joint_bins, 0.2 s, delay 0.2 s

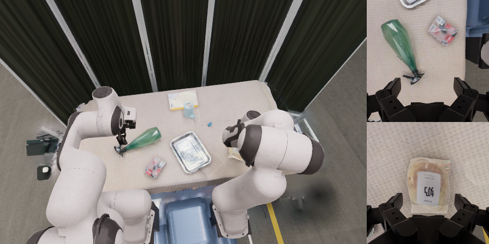R joints 9 -5 -31 -166 -8 162 -39, 326 -366 83, 1 0 -100, -34 -94 0, 85. L joints 0 -40 0 -153 1 112 45, 330 250 322, 0 2 -100, -100 2 0, 85. Camera -154 -16 1194, 52 -2 -85, -9 -100 -3

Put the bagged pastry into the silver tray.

128 128 128 128 127 128 129 255 128 128 128 128 128 128 128 255
